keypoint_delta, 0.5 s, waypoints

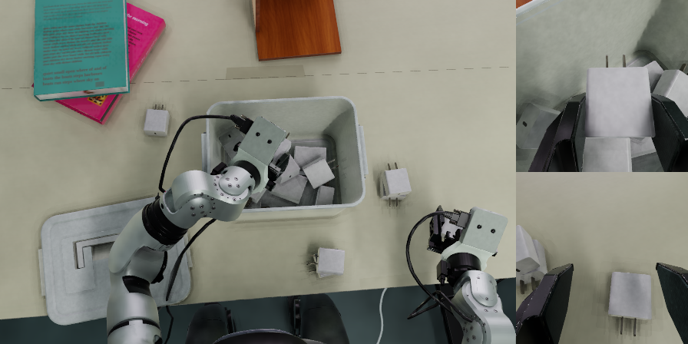R 331 840 165, 23 56 80, 95 4 -30, 60. L 26 807 272, 43 66 62, 83 -2 -56, 40. Camera 918, 0 96 28, 100 0 0

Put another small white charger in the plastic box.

R502517490511506498516502486 L515510500489500508510499493
